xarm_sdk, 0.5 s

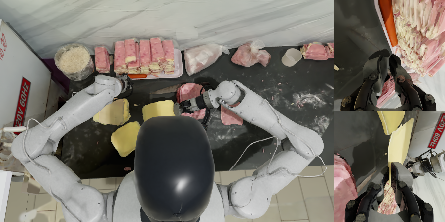R 366 -56 143, -10 85 -52, -7 52 85, 4. L 556 156 94, 56 -25 -79, 76 -21 61, 0. Camera 35 0 1082, 34 -2 -94, -6 -100 0
right.set_servo_cartesian([365.9, -56.2, 142.9, 121.5, 0.5, -173.0])
right.set_gripper_position(25)
left.set_servo_cartesian([555.9, 156.4, 94.1, 142.4, 4.2, 71.2])
left.set_gripper_position(0)

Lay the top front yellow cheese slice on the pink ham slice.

right.set_servo_cartesian([372.9, -115.4, 139.5, 121.4, 0.1, -176.1])
right.set_gripper_position(0)
left.set_servo_cartesian([556.0, 156.5, 94.1, 142.4, 4.1, 71.2])
